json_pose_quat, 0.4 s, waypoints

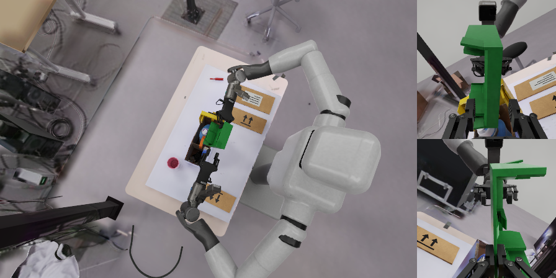R 357 -50 270, -13 99 6, 86 8 51, 3. L 344 77 291, 5 -100 5, -86 -7 -51, 38. Camera 313 192 1240, 8 -17 -98, -91 -42 0
{"right": {"position": [0.357, -0.050, 0.270], "rotation": [0.400, -0.300, -0.615, -0.609], "gripper": 0.003}, "left": {"position": [0.344, 0.077, 0.291], "rotation": [0.342, 0.356, -0.590, 0.638], "gripper": 0.038}}

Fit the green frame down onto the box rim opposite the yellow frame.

{"right": {"rotation": [0.401, -0.300, -0.616, -0.608], "gripper": 0.000}, "left": {"position": [0.343, 0.045, 0.292], "rotation": [0.344, 0.356, -0.588, 0.640]}}
